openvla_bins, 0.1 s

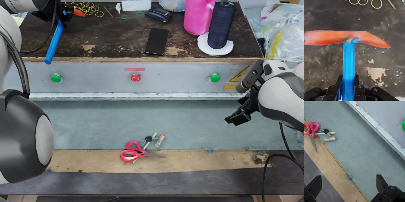R 268 34 772, -36 30 88, 62 -63 47, 88. L -319 -271 824, -3 25 97, 100 -1 3, 21. Camera 933, 0 -59 -80

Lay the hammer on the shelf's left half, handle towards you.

128 128 128 128 128 128 255 123 121 135 128 129 128 0
